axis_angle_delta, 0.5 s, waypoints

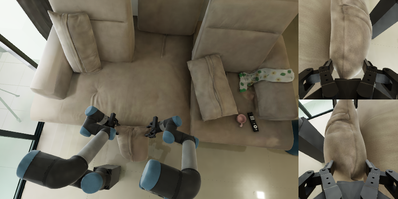R 370 -53 32, -22 71 -67, 95 -1 -32, 58. L 361 171 30, -27 -56 -79, -95 0 32, 56. Camera 198 -88 1300, 32 3 -95, 10 -100 0

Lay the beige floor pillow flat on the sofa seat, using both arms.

right position: -0.5 -2.0 19.4; rotation: 0.07 -0.99 0.14 2.9; gripper: 1.8
left position: -0.6 -2.0 19.3; rotation: -0.06 -1.00 0.03 3.0; gripper: 1.6
